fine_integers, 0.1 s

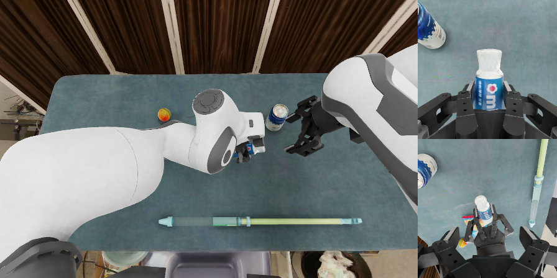R 478 -202 285, -3 45 -89, -99 12 9, 85. L 486 -111 132, 3 -37 -93, -100 -8 0, 38. Camera 220 -12 859, 38 3 -93, 7 -100 -1
47843,-20168,28526,-18413,21293,5298,8496,48639,-11084,13175,20957,-19408,4028,3766

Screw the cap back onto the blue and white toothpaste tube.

45564,-25133,29915,-19458,21809,4233,8492,49733,-14432,9247,21963,-20407,2381,0
